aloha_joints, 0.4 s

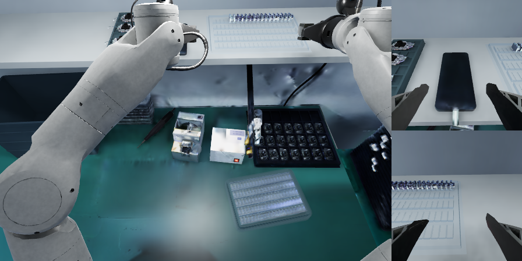R joints -124 58 125 -55 137 42 -6, 681 -328 619, 88 0 -47, 0 -100 0, 81. L joints 134 76 -154 -56 -159 39 50, 663 78 623, 85 0 -52, 1 -100 0, 81. Camera 67 6 995, 58 1 -82, 0 -100 -2
[2.333, 1.326, -2.688, -0.975, -2.768, 0.679, 0.866, 0.98, -2.161, 1.008, 2.186, -0.962, 2.389, 0.725, -0.105, 0.99]

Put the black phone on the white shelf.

done
